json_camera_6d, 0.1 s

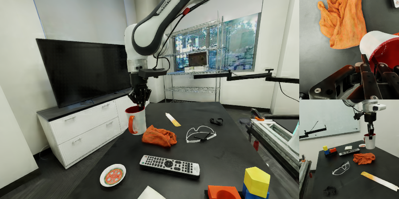R -36 42 563, 9 97 22, -67 22 -71, 9. Camera 360, -12 -95 -28
{"arm": {"position": [-0.036, 0.042, 0.563], "rotation": [0.738, 0.086, -0.669, -0.669, 0.222, -0.709], "gripper": 0.009}}

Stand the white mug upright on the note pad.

{"arm": {"position": [-0.015, 0.050, 0.473], "rotation": [0.737, 0.096, -0.669, -0.671, 0.221, -0.707], "gripper": 0.000}}
